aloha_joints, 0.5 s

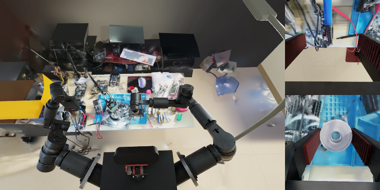R joints -12 89 25 -72 56 92 88, 391 27 25, 25 1 -97, -1 -100 -1, 53. L joints 44 62 -93 -113 -65 142 -62, 370 470 168, 0 1 -100, 2 -100 -1, 86. Camera -108 -28 1204, 52 0 -86, -2 -100 -1
[0.776, 1.078, -1.617, -1.967, -1.140, 2.487, -1.075, 1.00, -0.202, 1.548, 0.441, -1.263, 0.976, 1.607, 1.540, 0.61]

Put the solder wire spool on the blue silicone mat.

[0.776, 1.078, -1.617, -1.967, -1.140, 2.487, -1.075, 1.00, -0.188, 1.542, 0.448, -1.273, 0.988, 1.624, 1.541, 0.13]
